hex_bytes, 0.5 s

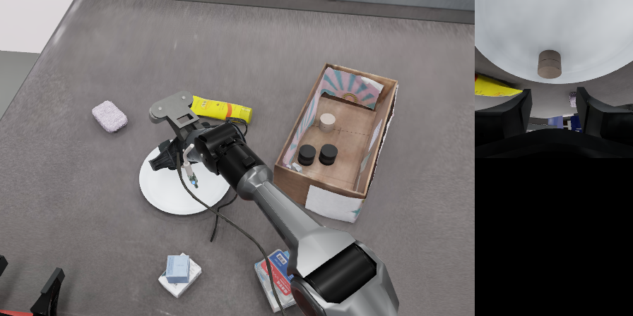R -116 635 495, -40 72 56, -82 -1 -57, 56. L -312 579 220, 20 8 98, -98 -6 20, 86. Camera 704, 0 81 59, 100 0 0

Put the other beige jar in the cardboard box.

8D67E08FA7FB805804564800800800800800800000
